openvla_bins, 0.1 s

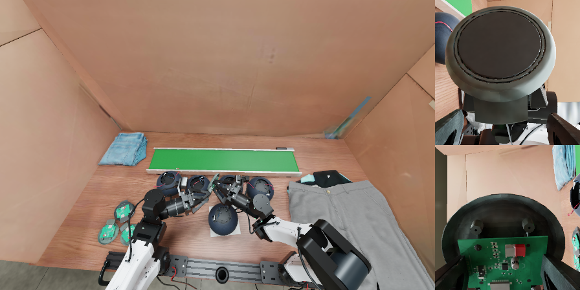R -6 164 655, -86 -45 23, -12 63 77, 56. L -43 196 620, 93 -22 29, 12 -57 -81, 65. Camera 850, -1 -65 -76

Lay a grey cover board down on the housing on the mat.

128 128 128 128 128 128 122 128 128 128 128 128 128 177
